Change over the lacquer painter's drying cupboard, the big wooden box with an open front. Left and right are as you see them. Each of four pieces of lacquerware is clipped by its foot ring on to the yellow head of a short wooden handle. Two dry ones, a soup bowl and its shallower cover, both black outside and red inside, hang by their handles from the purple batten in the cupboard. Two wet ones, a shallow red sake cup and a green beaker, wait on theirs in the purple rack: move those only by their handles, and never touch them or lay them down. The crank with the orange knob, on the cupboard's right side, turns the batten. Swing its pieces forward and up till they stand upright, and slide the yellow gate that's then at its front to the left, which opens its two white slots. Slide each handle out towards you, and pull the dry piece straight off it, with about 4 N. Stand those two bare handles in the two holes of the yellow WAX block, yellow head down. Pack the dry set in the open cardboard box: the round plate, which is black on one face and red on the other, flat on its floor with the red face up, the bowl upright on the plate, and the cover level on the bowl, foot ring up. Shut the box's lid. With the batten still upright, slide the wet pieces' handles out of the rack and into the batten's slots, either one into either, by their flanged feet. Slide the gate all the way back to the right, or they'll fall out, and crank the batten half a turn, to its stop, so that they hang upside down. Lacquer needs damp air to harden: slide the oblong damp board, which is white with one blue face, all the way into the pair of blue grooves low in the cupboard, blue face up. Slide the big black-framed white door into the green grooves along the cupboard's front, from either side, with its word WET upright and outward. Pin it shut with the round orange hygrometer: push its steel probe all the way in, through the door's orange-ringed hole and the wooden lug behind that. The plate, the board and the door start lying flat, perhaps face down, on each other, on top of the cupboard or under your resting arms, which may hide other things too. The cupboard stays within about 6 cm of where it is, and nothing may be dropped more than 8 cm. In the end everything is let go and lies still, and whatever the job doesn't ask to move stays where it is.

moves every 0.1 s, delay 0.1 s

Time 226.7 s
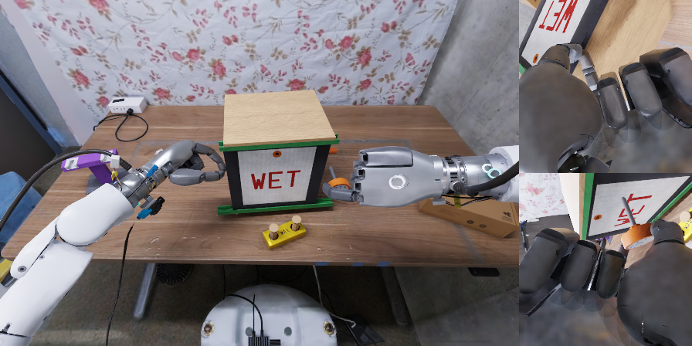C548 R539592326472562574594534506038e625568231 L479602347577564506491501600000e411589221

R501497503 L503497503
R501497503 L502497503
R500497502 L502497502
R500497502 L502497502
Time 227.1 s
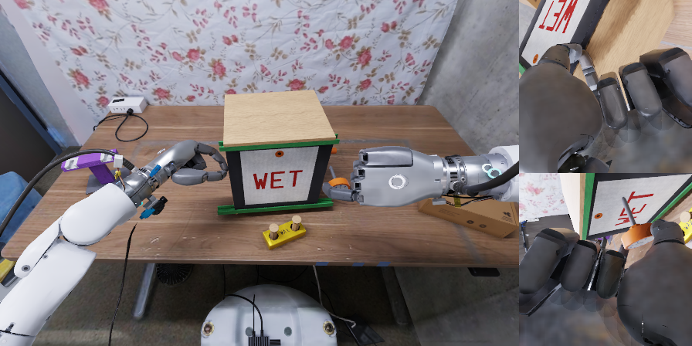C548 R539592326473561574594534506038e625568231 L480602347577564506491501600000e411589221

R500497502 L501497502
R501497502 L501497502
R501497502 L501497502
R500498502 L501497502
R500498502 L501497502
